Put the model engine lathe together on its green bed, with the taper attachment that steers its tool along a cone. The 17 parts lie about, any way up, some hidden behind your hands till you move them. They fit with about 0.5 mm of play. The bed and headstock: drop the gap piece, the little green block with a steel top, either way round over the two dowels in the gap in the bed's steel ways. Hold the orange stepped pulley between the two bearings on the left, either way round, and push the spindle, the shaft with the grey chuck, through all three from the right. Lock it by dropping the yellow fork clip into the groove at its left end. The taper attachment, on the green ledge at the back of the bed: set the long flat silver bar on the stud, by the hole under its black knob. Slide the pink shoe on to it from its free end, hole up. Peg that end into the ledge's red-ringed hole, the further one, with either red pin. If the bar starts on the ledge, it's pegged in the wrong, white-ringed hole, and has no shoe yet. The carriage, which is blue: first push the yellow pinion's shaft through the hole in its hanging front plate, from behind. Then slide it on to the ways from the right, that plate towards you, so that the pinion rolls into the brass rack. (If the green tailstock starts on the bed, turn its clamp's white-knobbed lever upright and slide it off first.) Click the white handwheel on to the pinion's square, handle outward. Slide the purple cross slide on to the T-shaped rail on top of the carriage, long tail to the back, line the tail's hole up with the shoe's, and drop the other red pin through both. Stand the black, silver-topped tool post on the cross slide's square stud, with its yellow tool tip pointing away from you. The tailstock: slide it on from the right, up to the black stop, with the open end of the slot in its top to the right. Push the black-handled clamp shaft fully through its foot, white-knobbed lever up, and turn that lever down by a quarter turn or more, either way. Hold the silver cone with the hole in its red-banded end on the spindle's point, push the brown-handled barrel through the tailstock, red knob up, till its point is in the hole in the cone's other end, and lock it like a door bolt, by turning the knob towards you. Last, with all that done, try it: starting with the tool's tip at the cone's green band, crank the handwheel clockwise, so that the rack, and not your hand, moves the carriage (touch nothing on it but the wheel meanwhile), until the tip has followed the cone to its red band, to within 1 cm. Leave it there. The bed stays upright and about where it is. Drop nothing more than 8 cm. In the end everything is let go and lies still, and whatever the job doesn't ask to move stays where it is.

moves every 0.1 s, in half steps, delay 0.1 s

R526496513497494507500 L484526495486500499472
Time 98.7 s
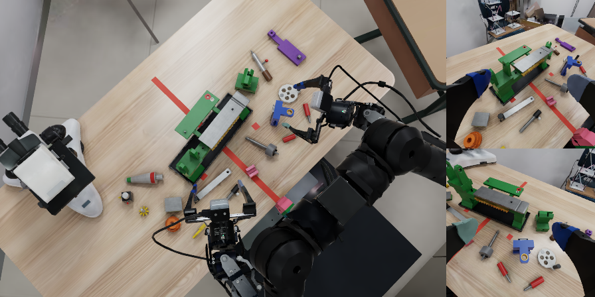C576 R538799356411537528527492596099e623761307 L492790305491523597600500509100e525761213

R553490527496486515500 L468552489471500497472
R555498531499492507500 L468542492477500500483
R555498531497490507500e526456554 L468542492477500500500
R559492529493484515500e525450568 L463554488468500498500e449502506
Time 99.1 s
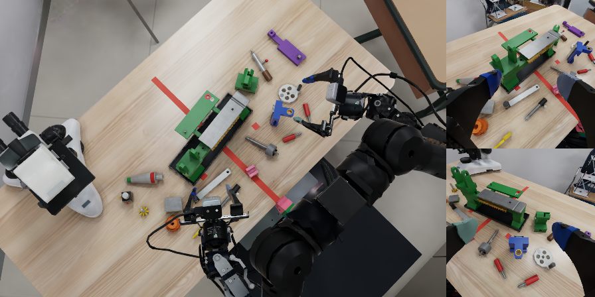C576 R546796360405525519519499598099e625757312 L487799303492540591600499510073e520762214

R553504527497488503500 L471542492476500498500e453498504
R524506512 L468542492477500500500
R506500502e507476526 L465556490470500499500
Re508470532 L466544491476500501500
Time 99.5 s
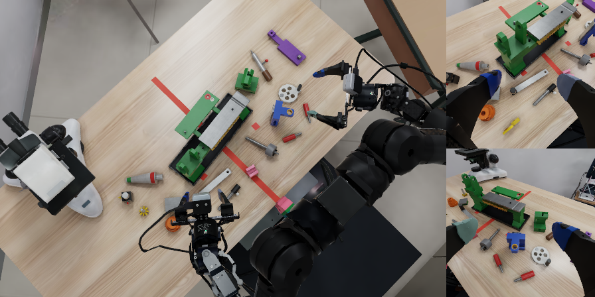C576 R553796363404523515515501599099e628752318 L482808302493555583600499509073e514763215

L467540494477500500500
R500504497 L462554490470500496500
L466540491476500498500
Re502476530 L466540491477500500500
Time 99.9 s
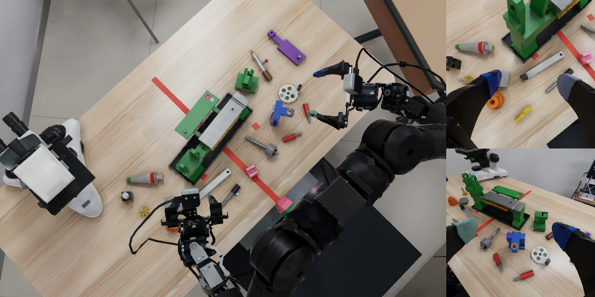C576 R553796363404524514515501599099e629749322 L475819299494571570600499510073e506766220

Re502472532 L465554490471500497500
R501502496 L468542492476500498500
L469538493477500500500
L471542492476500498500
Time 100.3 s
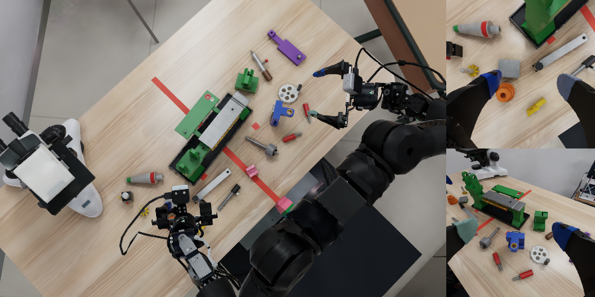C576 R553797363404524513514500599099e629746325 L469827297495583556600500509073e501769226

L471542492477498497500e470508535
Re500482523 L481522498488500498500e477500520
Re498482524 L483520496490500500500
R500504497 L481522495487500500500
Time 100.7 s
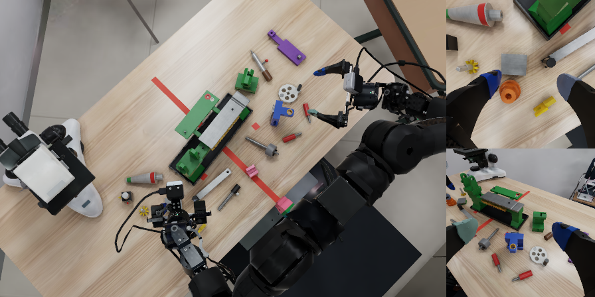C576 R553796364404524514515500599099e629745327 L466833296497588547600499509073e497770231

L481520495487500500500
L488516498490500500500
L488514496493500499500
L490512497493500499500
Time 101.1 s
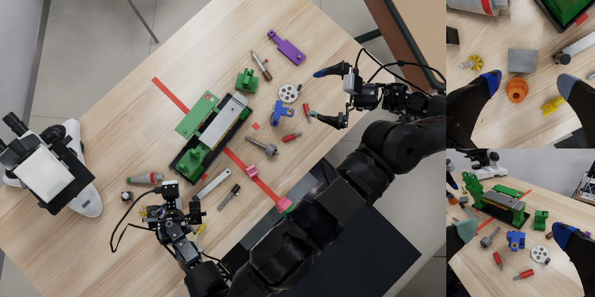C576 R553797363404524514514501599099e629744328 L463837295497592539600499509073e495771234

L490514497493500499500
Re498490512 L490512500493500499500e483494512
Re497490513 L491510498e482492509
L493504499
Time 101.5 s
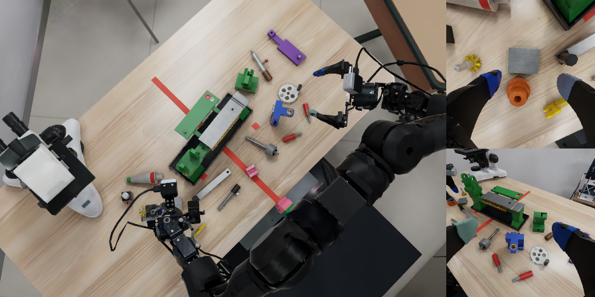C576 R553796363404523514515500599099e628744329 L463840295499594535600498508073e494772237

L491500498
L494498501
L496498499
L496500499
L496500499
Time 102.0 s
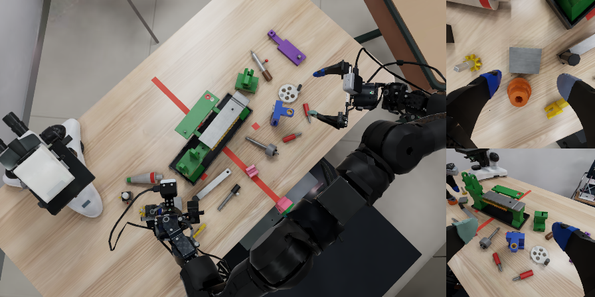C576 R553796363404524514514500599099e628743330 L462840295498594534600499509073e493771237

hold
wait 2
L495512506
L492522514
L494520513
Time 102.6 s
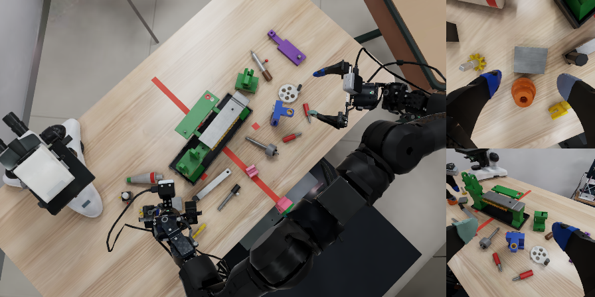C576 R553796363404524514514500599099e628743330 L459842295496594534600501510073e492772239

L503518512
L499518507
L504518508
L503510505
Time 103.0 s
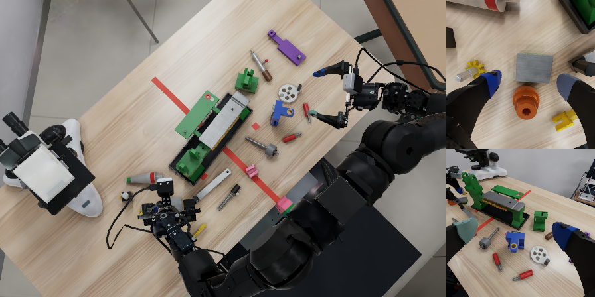C576 R553796363404524514514500599099e628743330 L459846297496594534600500510073e492773242

L503508505
L502512507
L504516508e491498511
L505512507e491496508
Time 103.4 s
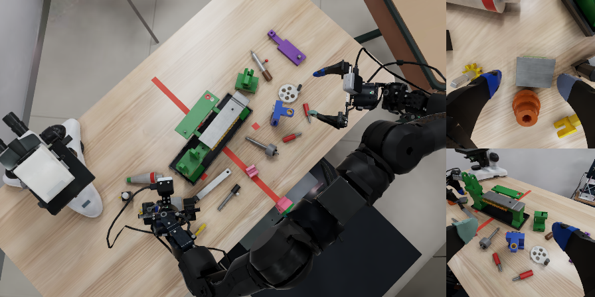C576 R553796363404524514514500599099e628743330 L459847298497594534600500509073e492773244

L502506504499500502465
L499502502500498500465
L502500501500500500478
L502500501500500500491
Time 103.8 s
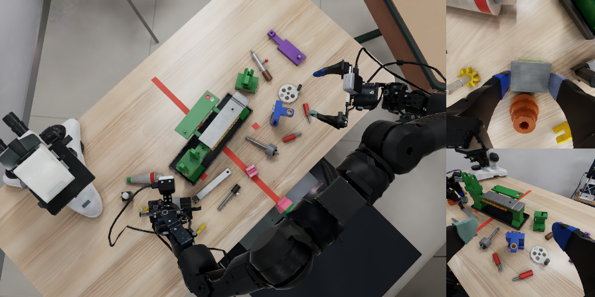C576 R553796363404524514514500599099e628743330 L459849298497594534600500510048e491773244

L503500503501500498490
L502500501501500498490
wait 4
L503470500500502500490
L506440499
L508406506500512503490
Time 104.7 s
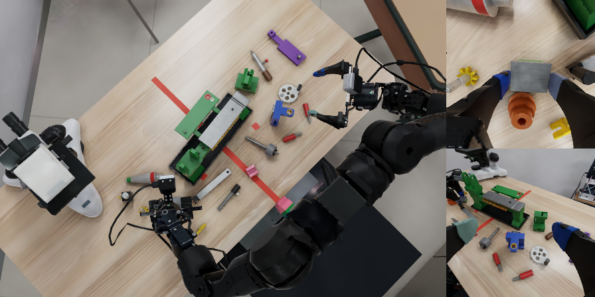C576 R553796363404524514514500599099e628743330 L460843298498594534600499508048e490771242

L517394508499520502490
L523388519502524504490
L526392526503524505490
L528396538505526509490
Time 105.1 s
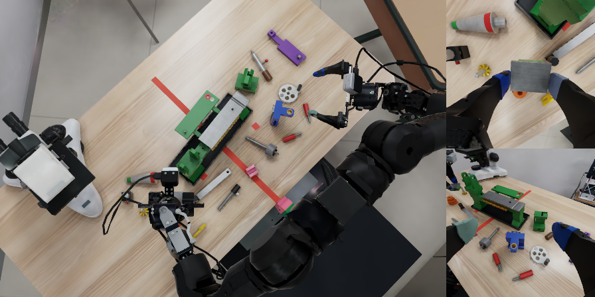C576 R553796363404524514514500599099e628743330 L465823300503595533600499494048e487766237

L526396547509526515490
L531400561511526519490
L531408566511526519490
L536422580511526519490e469492555
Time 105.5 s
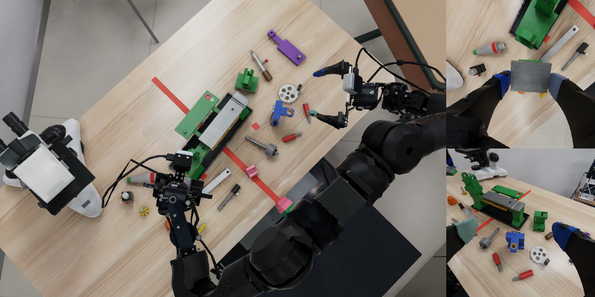C576 R553796363404524514514500599099e628743330 L469806308499594535597509479048e484763239

L543432591511526519490e469490567
L536460583506524512490
L532482575501520506490
L525498564496516502490
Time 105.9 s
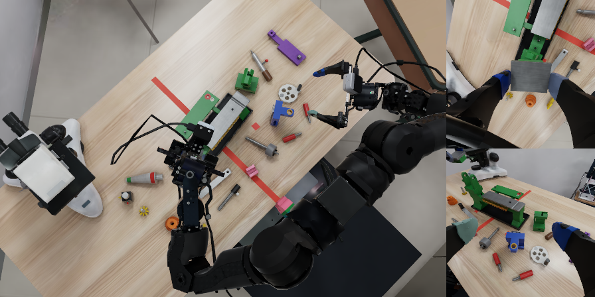C576 R553796363404524514514500599099e628743330 L478796326498592540590519462048e479763253

L522522556496516499490e490488554
L515546545494516498490e490486541
L511558532491516498490
L502564514491514492490
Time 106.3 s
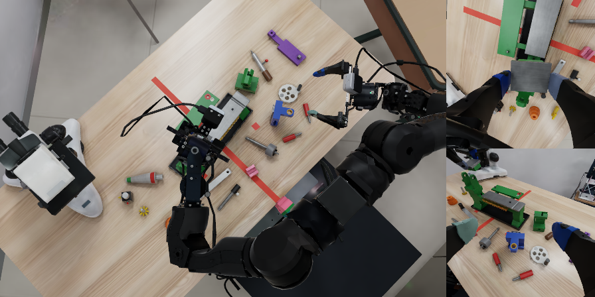C576 R553796363404524514514500599099e628743330 L482802335503593537586516452048e478762262

L503562503490514487490
L496558492488510490490
L496546492489506491490e494488513
L501536496493504492490e491486511
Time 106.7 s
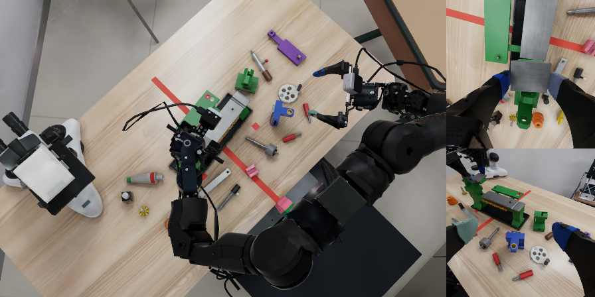C576 R553796363404524514514500599099e628743330 L483815335515594529582505443048e480763266

L494526495496504499490
L494522495496504499490
L498518496
L500516497500502497490e493488505
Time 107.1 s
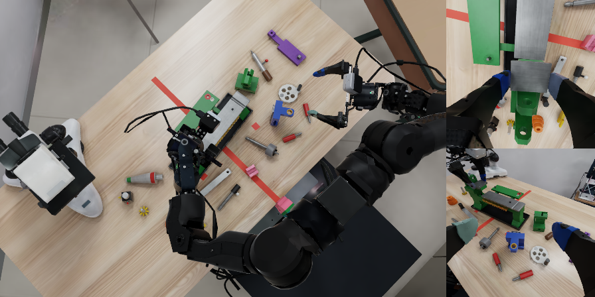C576 R553796363404524514514500599099e628743330 L482819334517595526580502440048e479762267

L500516497498502496490e491486505
L495514496
L493512497497500500490
L498508499
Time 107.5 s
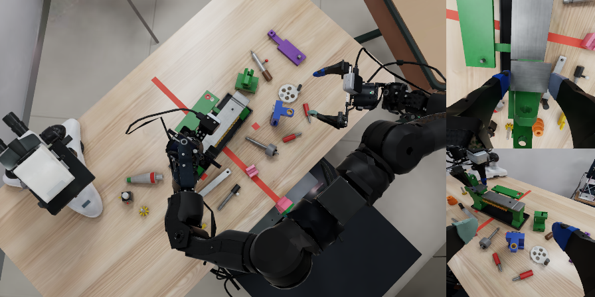C576 R553796363404524514514500599099e628743330 L482822334519595525579500439048e478761268

L498504499
hold
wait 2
L497500503503502500490
L493500502
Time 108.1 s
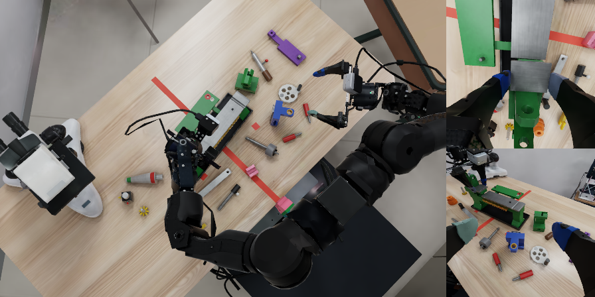C576 R553796363404524514514500599099e628743330 L482823333520595525579500439048e478761268

L493500499503500500490
L494498501
hold
hold
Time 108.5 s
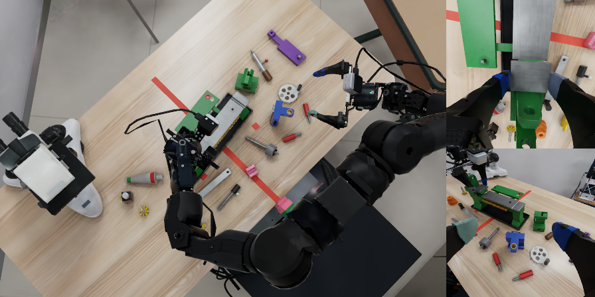C576 R553796363404524514514500599099e628743330 L481823334520594526579500438048e478761268

hold
hold
L498500499
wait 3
L498502499
L500506500
L501508498
L500510497
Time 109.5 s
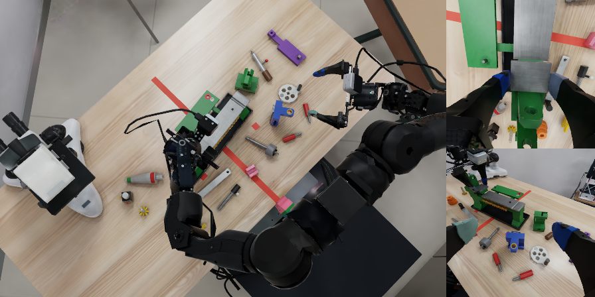C576 R553796363404524514514500599099e628743330 L481823334520594527579501438048e478761268

L501510498
L501512498
L500512497
L503512497
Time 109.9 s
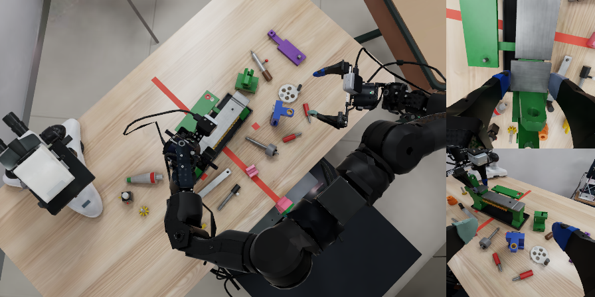C576 R553796363404524514514500599099e628743330 L480824334520594527579501439048e478761268

L503512497
L503514497
L501516498
L501518498
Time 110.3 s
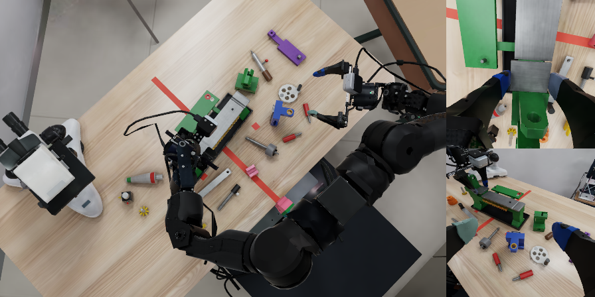C576 R553796363404524514514500599099e628743330 L480825334520594527579501439048e479762269

L503518497
L503516497
L503516497
L503516497
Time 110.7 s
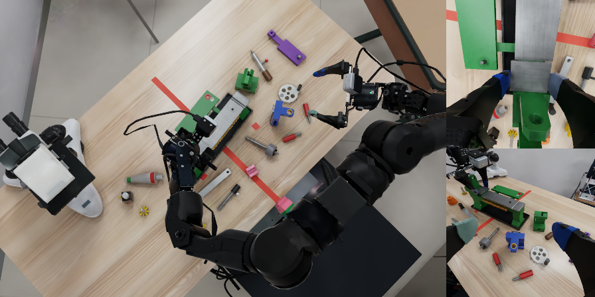C576 R553796363404524514514500599099e628743330 L480826334521594528578501438048e479762269

L503516497
L503516497
L503516497
L503516497
L503516497
L503516497
L503516497
L503516497
L503516497
L503516497
L503510497
L503504497499496502490
L503500497
L504496495500498497490
L505494497
L506494499
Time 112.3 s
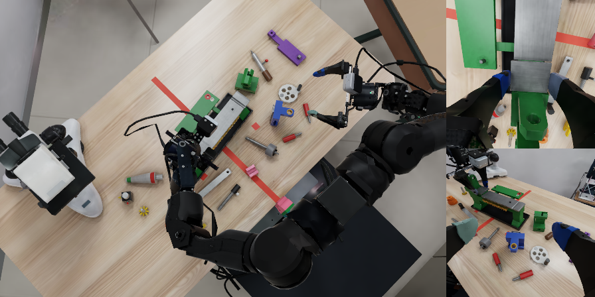C576 R553796363404524514514500599099e628743330 L481825334521594527579500439048e479762268

L502498501
L502498501
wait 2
L502502501
L502506501
L502508501
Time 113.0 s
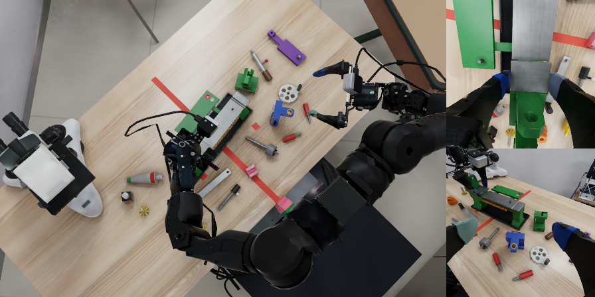C576 R553796363404524514514500599099e628743330 L481825334521594528579500439048e479762268

L500510500
L500512497
L500512497499502502490
L500514497
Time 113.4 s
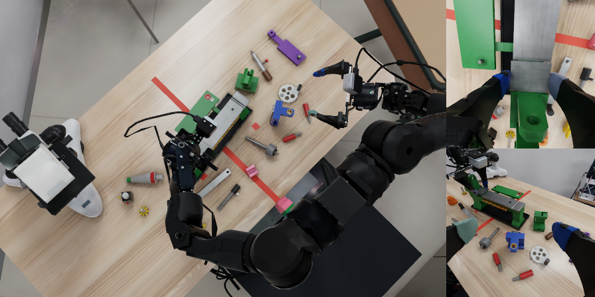C576 R553796363404524514514500599099e628743330 L481826334522594528579500439048e479762268

L498514499
L497510500
L498506499
L498504499
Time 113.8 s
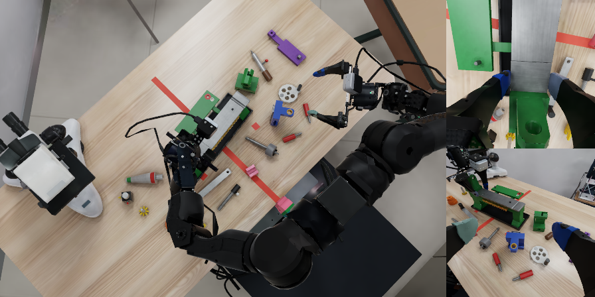C576 R553796363404524514514500599099e628743330 L481828334522594528579500438048e480763269

L498504499
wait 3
L499502502499500502518
L499500502500500500518
L500500500500500500513
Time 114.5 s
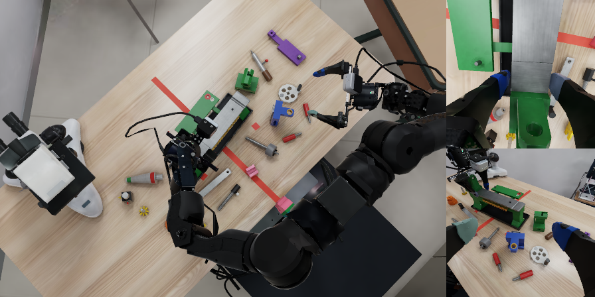C576 R553796363404524514514500599099e628743330 L481828334521594528579500438057e480763269

hold
L496480492
L492460488
L488450486500500500489
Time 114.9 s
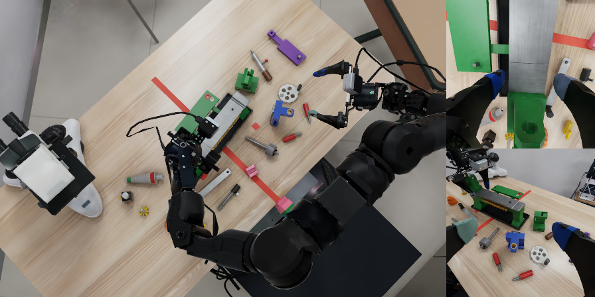C576 R553796363404524514514500599099e628743330 L481826332522594527578499438064e479762267

L488444490502498501489
L483436479496486502493
L472430467488474503500
L459442459486472504500
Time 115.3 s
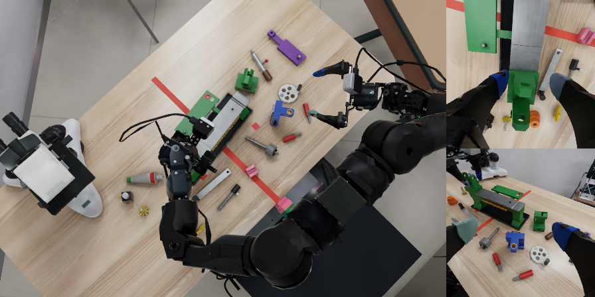C576 R553796363404524514514500599099e628743330 L479816328520595525583497445054e476758263

L453458457488476506500
L459476459489482504500
L457482461488484503500
L452488454485482503500
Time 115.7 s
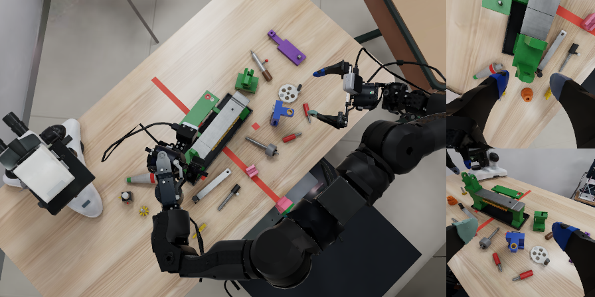C576 R553796363404524514514500599099e628743330 L470808319514597517591494460054e473753257

L449492451483482505500
L452502448481484505500e492478488
L454510445479486507500e493482492
L456514446479486507500
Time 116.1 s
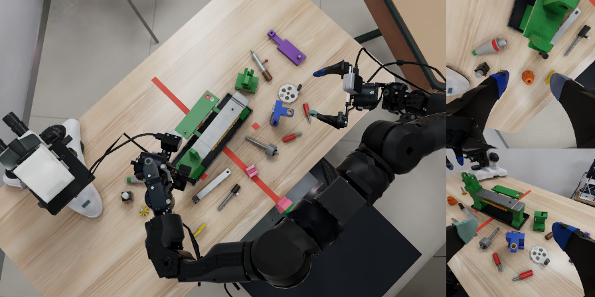C576 R553796363404524514514500599099e628743330 L460809309509599506595493471054e472750255

L464524448479486507500
L469534447478486505500
L474536449479488504500
L487550449478486505500
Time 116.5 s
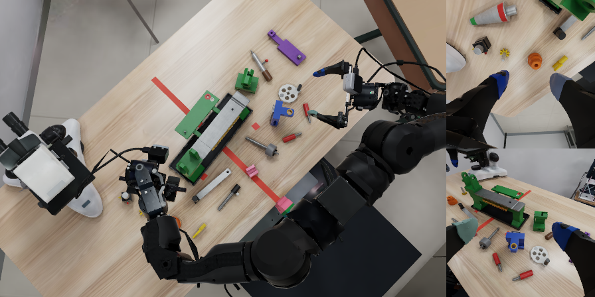C576 R553796363404524514514500599099e628743330 L454813300505600495598494481054e472750255

L499560456478484505500
L507558462480486502500
L512558469482484503500
L514558473483480505500
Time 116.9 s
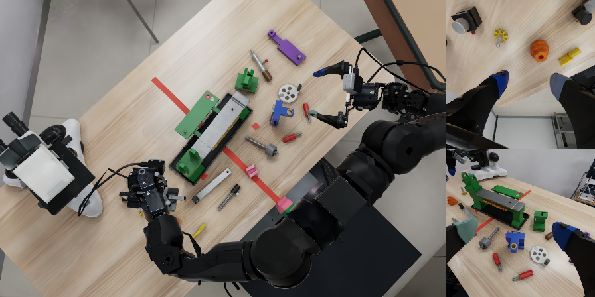C576 R553796363404524514514500599099e628743330 L452824291502598479600497494054e473754257

L522556476486484502500
L513532484492490501500e515528507
L510524488492492501500e516526505
L515526494494490501500
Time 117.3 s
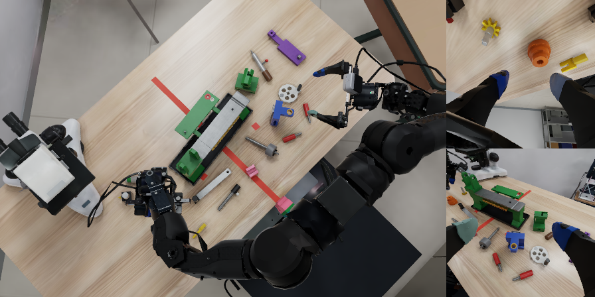C576 R553796363404524514514500599099e628743330 L455832288502596473600499502054e475758259

L516528493493490499500
L512522492494492501500
L509518495494494501500
L509516495496494499500
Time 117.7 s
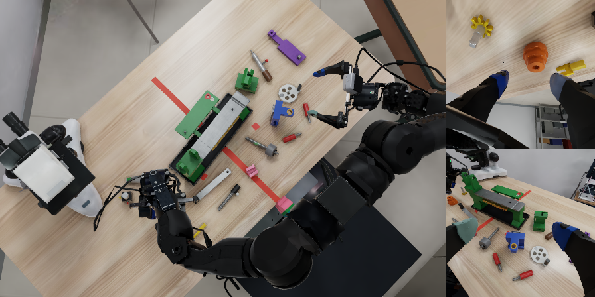C576 R553796363404524514514500599099e628743330 L457836287503595469600500509054e478761261

L509516495496496499500
L508516493496496502500
L509516495496496502500
L507510495
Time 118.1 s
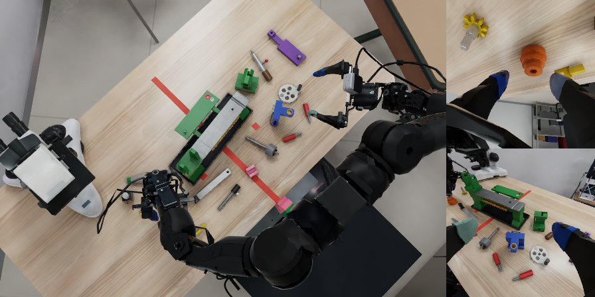C576 R553796363404524514514500599099e628743330 L458839286503594467599501512054e479763263

L504504495
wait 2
L501502498
L503502500
hold
L505518494501494498500
L506530492501490498500
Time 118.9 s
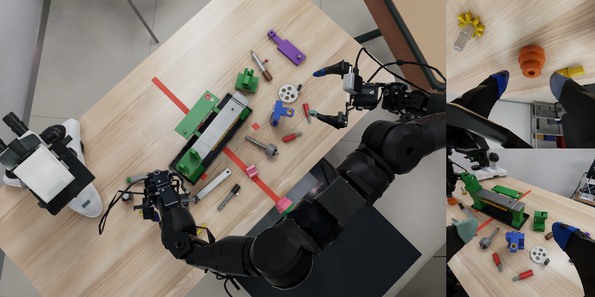C576 R553796363404524514514500599099e628743330 L459841286504594467599501513054e479764263

L506528489501492498500
L503522493
L501518493
L502516494
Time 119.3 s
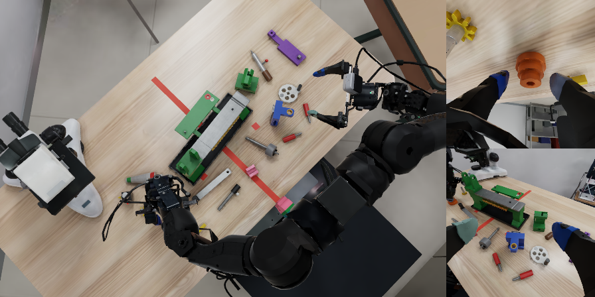C576 R553796363404524514514500599099e628743330 L459846284505595468598500517054e481765264

L503510497
L503510497e512512504
L503514497e513514506
L507516498
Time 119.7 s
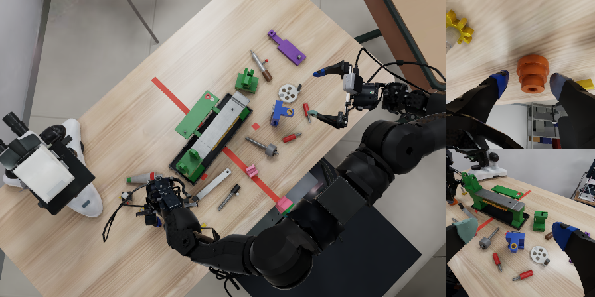C576 R553796363404524514514500599099e628743330 L459848283505594467599501516054e482767265

L504514495
L501508498498500499480
L501502498498500499480
L500500503500500500488
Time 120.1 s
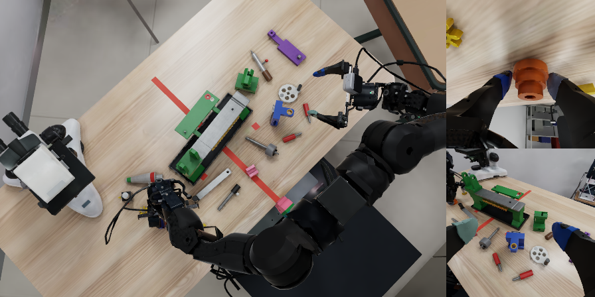C576 R553796363404524514514500599099e628743330 L460850282506594466599500517044e483768266

L499498504502500501491
L499498504503500500491
L500500503501500498491
hold
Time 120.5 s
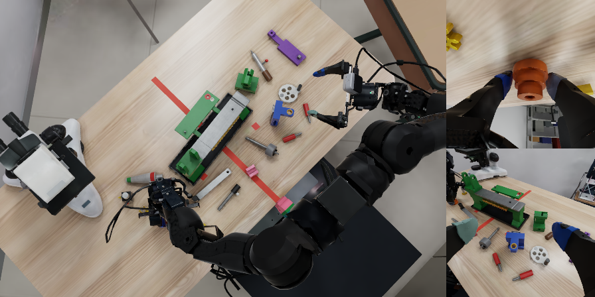C576 R553796363404524514514500599099e628743330 L460850283505594467599500516044e484768266

hold
hold
hold
R486504473498506493460 L499482502503500500490
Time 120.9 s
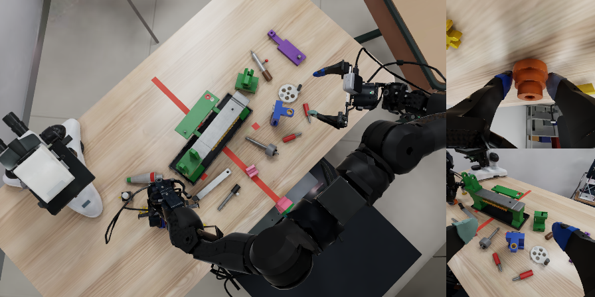C576 R553796363404524514514500599099e629743329 L460850283506594467599500517044e483767265

R472508449494512488460 L499464502504502501490
R462504429492512488474 L499456502507504501490
R476502453493508492493 L503474500
R480518458492508494500 L505480504510506500490
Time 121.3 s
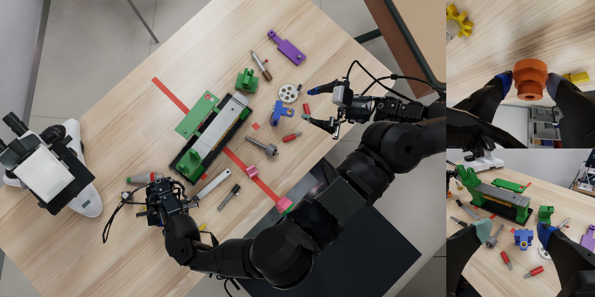C576 R548798354408533519521502598060e630744325 L459843283505595471599500515044e481765258

R479542460494512488500 L504478501517508501490
R469548447493512489500 L502472501523510500490
R474528466497508495500 L500480500516508500490
R476532473495510493500 L503480503516510500490
